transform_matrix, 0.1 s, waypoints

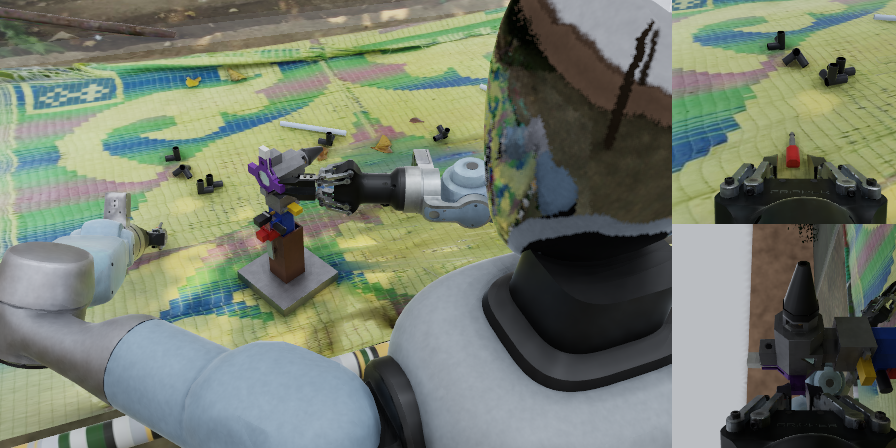R 540 92 260, 35 94 1, 0 1 -100, 16. L 791 312 7, 75 -26 -61, -35 -94 -3, 31. Camera -243 272 883, 71 -24 -66, -32 -95 0
right matrix: 0.937 -0.005 0.349 0.540 -0.349 0.013 0.937 0.092 -0.009 -1.000 0.010 0.260; gripper: 0.016
left matrix: 0.566 -0.348 0.747 0.791 -0.233 -0.937 -0.260 0.312 0.791 -0.027 -0.612 0.007; gripper: 0.031

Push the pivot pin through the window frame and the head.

right matrix: 0.937 0.003 0.348 0.540 -0.348 0.004 0.937 0.091 0.001 -1.000 0.005 0.260; gripper: 0.000
left matrix: 0.560 -0.348 0.752 0.791 -0.232 -0.937 -0.261 0.311 0.795 -0.029 -0.605 0.007; gripper: 0.000
